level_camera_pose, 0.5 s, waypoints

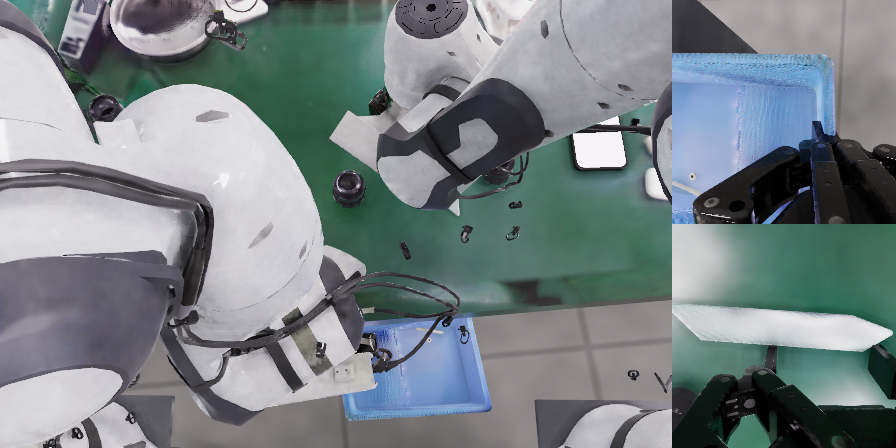R 85 857 413, 3 100 5, -80 -1 60, 69. L -16 921 103, 26 90 -34, -96 22 -16, 3. Camera 863, -3 94 34, 100 3 0
R521714353503600505420499560069 L496730276526590466404522484003

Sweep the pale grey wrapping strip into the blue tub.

R521714346502600504411500546069 L496730276526590466404522484000
